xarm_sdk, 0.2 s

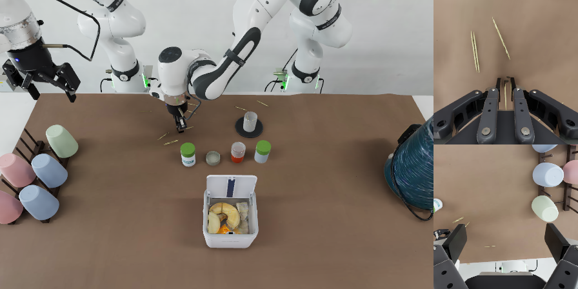R 541 -407 372, 1 0 -100, -9 -100 0, 88. L 337 -143 13, 0 1 -100, -94 -34 0, 18. Camera 1058 -30 889, -59 3 -81, 1 100 2
right.set_servo_cartesian([541.5, -407.0, 371.6, -179.8, -0.3, -5.2])
right.set_gripper_position(850)
left.set_servo_cartesian([337.1, -142.8, 13.1, 179.9, 0.5, -69.8])
left.set_gripper_position(173)

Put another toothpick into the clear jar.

left.set_servo_cartesian([337.1, -143.6, 3.4, 179.8, 0.0, -69.4])
left.set_gripper_position(0)
